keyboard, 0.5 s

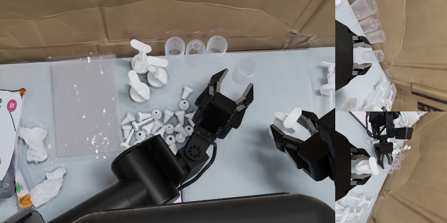R 226 782 122, -42 67 61, 83 0 56, 45. L 143 853 222, 49 34 80, 85 0 -52, 52. Camera 920, 0 98 19, 100 0 0

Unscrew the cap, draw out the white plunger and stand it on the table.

R> a24 f3 w14 x45 L> a48 r31 s41 k2 q2 j1
